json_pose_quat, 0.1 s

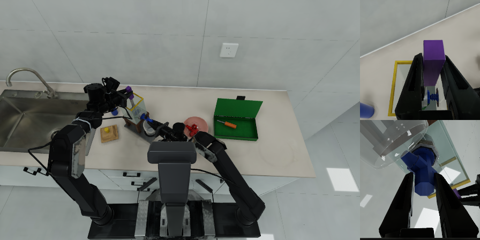R 410 132 138, 56 83 2, -70 46 55, 20. L 466 219 317, 79 -52 -33, -55 -84 0, 18. Camera -95 -14 981, 52 -1 -85, 0 -100 1
{"right": {"position": [0.410, 0.132, 0.138], "rotation": [0.508, -0.137, 0.686, 0.503], "gripper": 0.020}, "left": {"position": [0.466, 0.219, 0.317], "rotation": [0.166, 0.783, -0.232, 0.553], "gripper": 0.018}}

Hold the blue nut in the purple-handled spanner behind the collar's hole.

{"right": {"rotation": [0.507, -0.137, 0.687, 0.502], "gripper": 0.000}, "left": {"position": [0.464, 0.214, 0.315], "rotation": [0.169, 0.785, -0.229, 0.550], "gripper": 0.000}}
